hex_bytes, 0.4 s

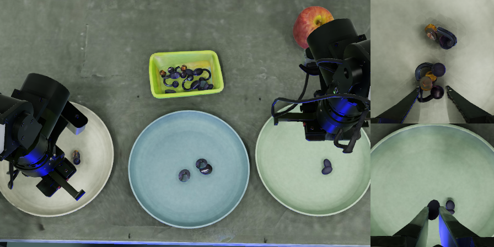R 219 786 263, 0 100 -1, 100 0 2, 8. L -212 845 213, -1 100 -2, 74 -1 -67, 22. Camera 866, 1 94 34, 100 -1 0

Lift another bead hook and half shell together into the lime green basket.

800800800800800800FFF8108066D87FD8037639DA
